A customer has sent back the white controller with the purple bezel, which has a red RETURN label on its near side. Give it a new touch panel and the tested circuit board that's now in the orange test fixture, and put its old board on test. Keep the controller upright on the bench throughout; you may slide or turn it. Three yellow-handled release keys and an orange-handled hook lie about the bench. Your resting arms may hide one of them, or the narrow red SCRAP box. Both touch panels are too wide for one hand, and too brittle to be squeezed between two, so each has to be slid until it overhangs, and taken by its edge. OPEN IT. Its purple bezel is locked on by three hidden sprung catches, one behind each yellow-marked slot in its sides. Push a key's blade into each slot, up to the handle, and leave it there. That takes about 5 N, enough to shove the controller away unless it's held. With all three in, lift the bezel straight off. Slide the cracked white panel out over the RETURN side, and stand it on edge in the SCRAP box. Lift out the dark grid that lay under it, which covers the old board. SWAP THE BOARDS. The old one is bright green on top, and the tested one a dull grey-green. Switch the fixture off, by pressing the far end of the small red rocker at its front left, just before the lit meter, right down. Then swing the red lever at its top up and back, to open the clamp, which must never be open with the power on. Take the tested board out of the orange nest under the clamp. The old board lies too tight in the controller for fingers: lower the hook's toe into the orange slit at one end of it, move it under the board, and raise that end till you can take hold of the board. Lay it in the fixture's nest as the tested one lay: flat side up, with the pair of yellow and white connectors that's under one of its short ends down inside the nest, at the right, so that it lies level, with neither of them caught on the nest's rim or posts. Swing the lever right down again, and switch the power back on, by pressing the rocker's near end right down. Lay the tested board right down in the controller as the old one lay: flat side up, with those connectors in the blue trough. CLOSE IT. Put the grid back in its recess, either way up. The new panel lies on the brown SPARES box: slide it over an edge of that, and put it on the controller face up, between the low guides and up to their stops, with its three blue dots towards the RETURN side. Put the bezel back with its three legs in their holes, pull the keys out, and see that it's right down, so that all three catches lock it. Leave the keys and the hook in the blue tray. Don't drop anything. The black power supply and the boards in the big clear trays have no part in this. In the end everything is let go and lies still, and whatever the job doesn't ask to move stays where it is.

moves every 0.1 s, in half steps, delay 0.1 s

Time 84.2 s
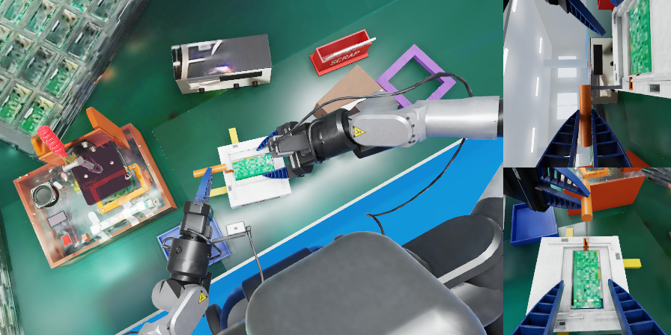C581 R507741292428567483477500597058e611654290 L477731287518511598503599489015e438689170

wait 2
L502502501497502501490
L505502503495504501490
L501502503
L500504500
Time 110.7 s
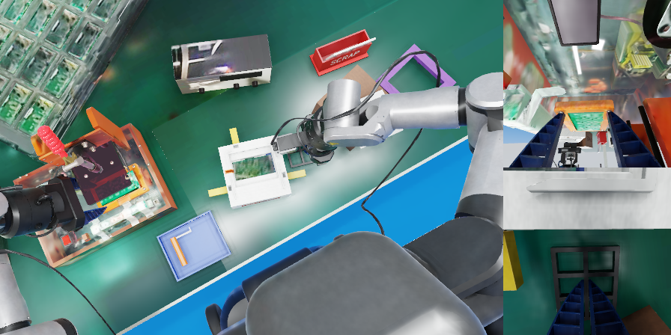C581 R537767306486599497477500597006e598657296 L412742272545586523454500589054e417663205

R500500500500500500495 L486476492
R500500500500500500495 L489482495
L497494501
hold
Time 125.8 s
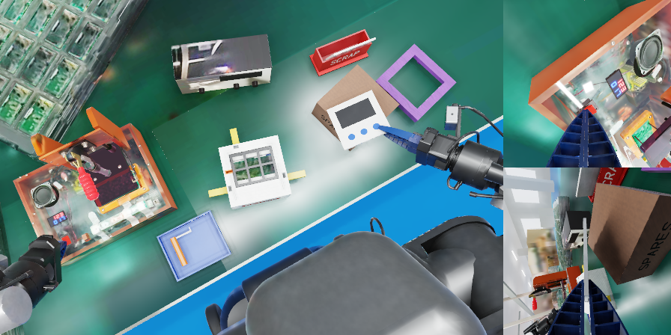C581 R568728305420533550529594485005e638647244 L393743245502591542503458591000e423670160

R399506424507506519495
R394508424507504516495e468572415
R392508427505502515495e457570417
R396506432505504515495
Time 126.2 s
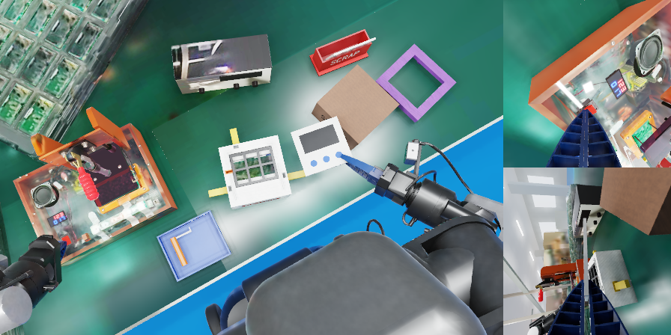C581 R547730290418521554518598490005e632660228 L393743245502591542503458591000e423670160

R392508432505502515495
R389512432504502516495
R392520434502504515495
R407534438500506516495
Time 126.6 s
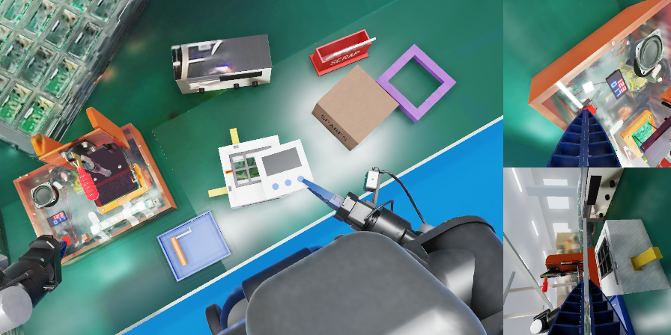C581 R524733276418510556508599494005e620673216 L393743245502591542503458591000e423670160

R421546445498508515495
R459542468499506506495e436538478
R487528487e469518493
R503514502
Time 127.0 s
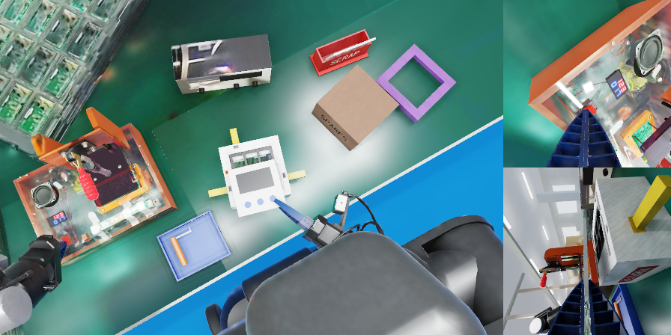C581 R514740269420505559501600493005e608682211 L393743245502591542503458591000e423670160

R502506501
hold
hold
hold
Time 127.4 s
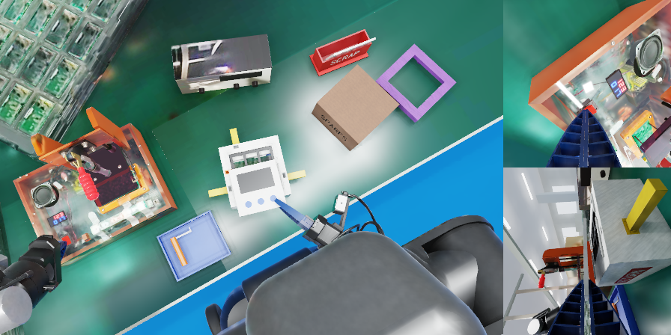C581 R515740269420505559502600493005e607683211 L393743245502591542503458591000e423670160

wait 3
R501504498
R504508498502504501495
R503514499
R501520503503500502495
R501518503506500501495
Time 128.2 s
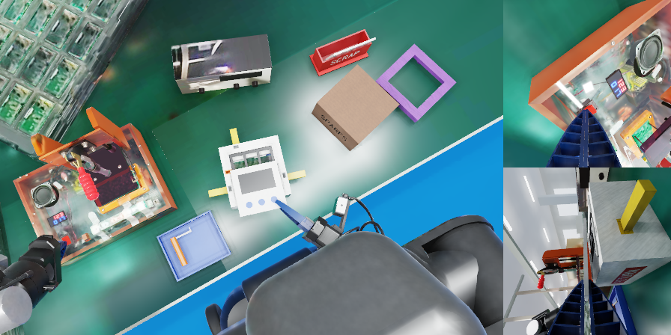C581 R515743269421503561500600495005e604684212 L393743245502591542503458591000e423670160

R499516502506500501495
R498512499
R499510502503500499495
R499504502
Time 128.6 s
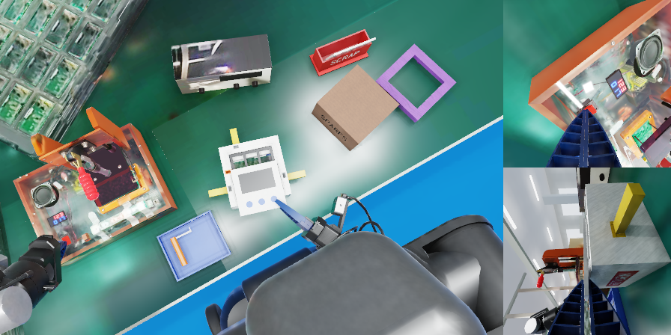C581 R515745269421501561499600498005e602687214 L393743245502591542503458591000e423670160

Re503502511
Re505502510
R499500497
R499500497
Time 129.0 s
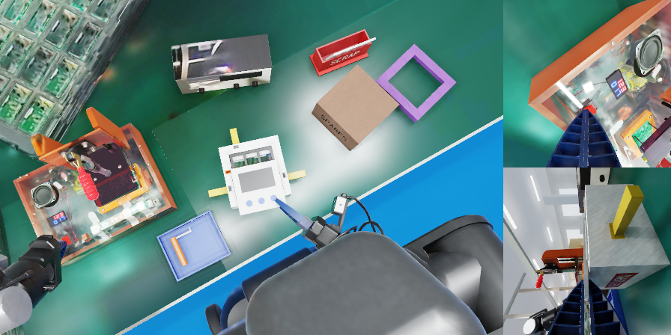C581 R515745270421501561500600499005e602687215 L393743245502591542503458591000e422669160

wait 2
R501500498501498498519 L500478500
R501500498501498498519 L500456500
R501500498500500500514 L529464494499534521500
L562484484497568540500
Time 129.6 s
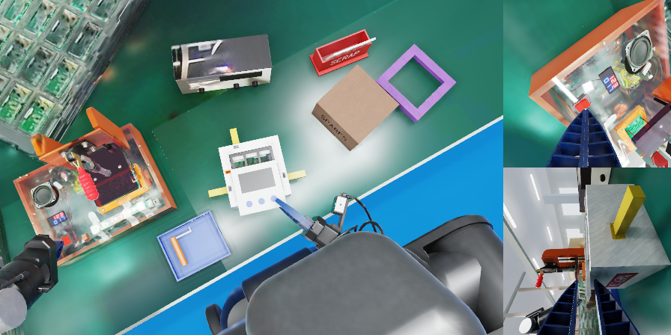C581 R515745270421500561500600499022e602687215 L395737245500591542515459590000e422667157

R514502485 L590498483501578540500
R529502476 L601500489507576539500
R538506469 L608504491510572537500
R536506468 L614504497512572533500
